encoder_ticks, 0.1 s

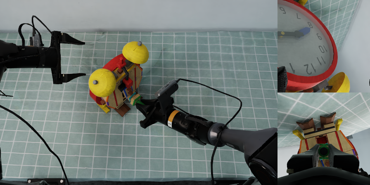R joints 38 98 -30 -23 -35 29, 281 -8 94, 51 71 -49, -69 67 26, 16. L joints 8 93 -70 -61 67 -46, 372 176 232, 33 -74 -59, 88 1 48, 84. Camera -7 -3 852, 40 0 -92, 1 -100 0
2479,3158,1705,1786,1645,2374,16,2134,3106,1249,1358,2806,1520,84

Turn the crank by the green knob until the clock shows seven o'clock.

2452,3146,1700,1753,1654,2400,11,2134,3106,1249,1358,2806,1520,85
